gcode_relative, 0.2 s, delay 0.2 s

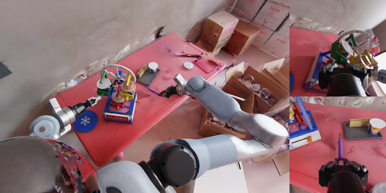R 382 -530 32, 59 23 -77, 34 -94 -3, 15. L 466 -182 216, 31 -86 -41, -49 -51 71, 16. Camera -22 -100 883, 44 -33 -83, -59 -81 0

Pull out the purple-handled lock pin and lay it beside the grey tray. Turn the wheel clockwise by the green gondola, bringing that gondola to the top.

T1 G91 G1 X-0.2 Y0.0 Z-0.4 A0.1 B-0.2 C0.1 S0.0
T2 G91 G1 X0.0 Y0.0 Z0.0 A0.0 B0.0 C0.0 S0.0
